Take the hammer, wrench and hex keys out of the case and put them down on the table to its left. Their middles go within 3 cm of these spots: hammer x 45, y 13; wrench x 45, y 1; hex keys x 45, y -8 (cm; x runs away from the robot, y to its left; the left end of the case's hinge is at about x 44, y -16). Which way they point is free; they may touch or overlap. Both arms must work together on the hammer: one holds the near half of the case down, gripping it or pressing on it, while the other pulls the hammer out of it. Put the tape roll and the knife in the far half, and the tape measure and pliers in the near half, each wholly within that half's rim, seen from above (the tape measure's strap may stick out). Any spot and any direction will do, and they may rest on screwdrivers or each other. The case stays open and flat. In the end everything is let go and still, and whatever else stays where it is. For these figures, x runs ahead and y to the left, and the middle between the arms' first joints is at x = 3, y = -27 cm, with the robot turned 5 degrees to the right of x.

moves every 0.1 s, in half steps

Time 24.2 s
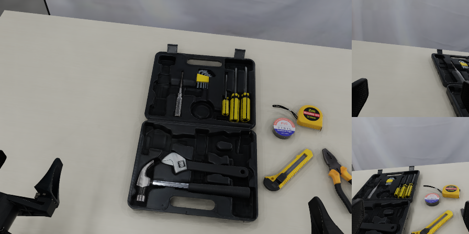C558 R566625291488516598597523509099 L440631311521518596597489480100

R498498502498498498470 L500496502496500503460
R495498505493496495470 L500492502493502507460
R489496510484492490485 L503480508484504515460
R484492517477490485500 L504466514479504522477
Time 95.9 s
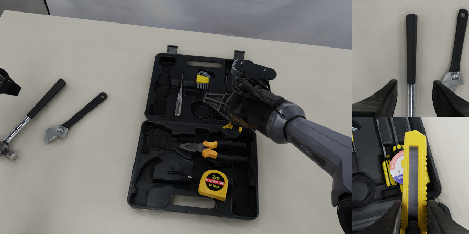C558 R537659351513587548594505465024 L409652364534591523584482449037

R432514545493466497490
R438512540493470497490
R434512541494468499490
R430514544494466499490
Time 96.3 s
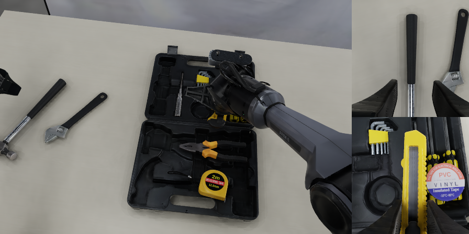C558 R527659359507588547598502482024 L409652364534591523584482449037

R436514541496468499490
R434514543496468499490
R430512546496466499490
R436512541496468499490
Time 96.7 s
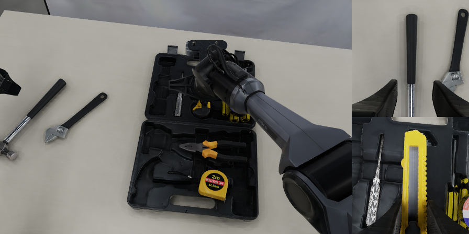C558 R517660368500588547600501500024 L409652364534591523584482449037

R435514539496468499490
R437516538496468499490
R441516536496470499490
R459516521496478501490
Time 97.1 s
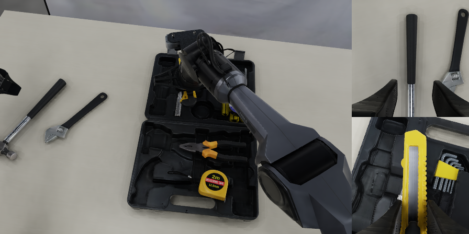C558 R508661374493589545599499516024 L409652364534591523584482449037

R473526508494486501490
R479534505492492501490
R481536507494494501490
R483536505494494499490
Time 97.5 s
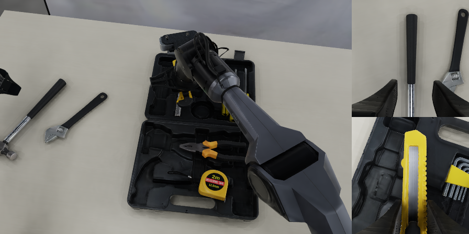C558 R506664376492590542598499520024 L409652364534591523584482449037

R482530503494494501490
R486520502496494501490
R488520500
R490520500
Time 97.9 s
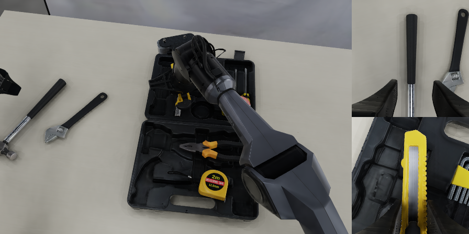C558 R505668376493591540598498522024 L409652364534591523584482449037

R490524500
R490526500
R488520502
R488508504
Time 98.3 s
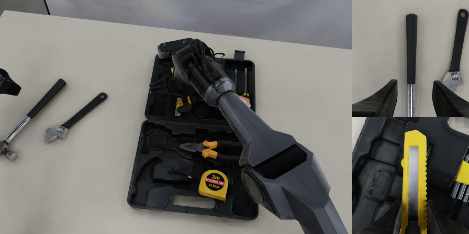C558 R505671376494592539598498522024 L409652364534591523584482449037

R488504504
R488504504
R488504504
R490502502
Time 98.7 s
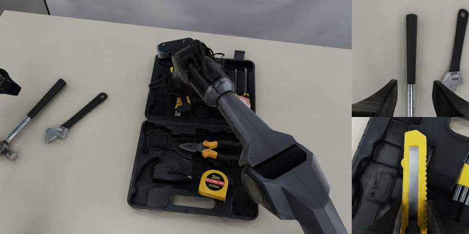C558 R505671376492591540597498522024 L409652364534591523584482449037

R494502501
R496504499
hold
hold
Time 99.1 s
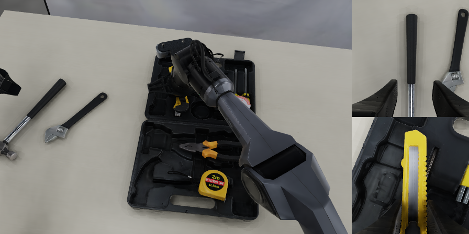C558 R504671376491591540597499523024 L409652364534591523584482449037

hold
hold
R502502500500500500519
R502502500500502500519
R500500500500502500514
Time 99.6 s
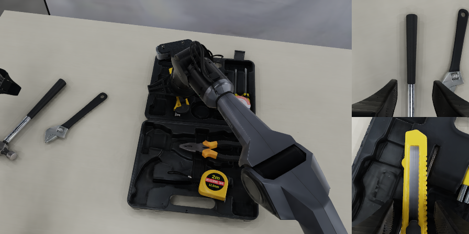C558 R504672376492591539597499523040 L409652364534591523584482449037

R500496502
R500496502
hold
R500484500500500502500
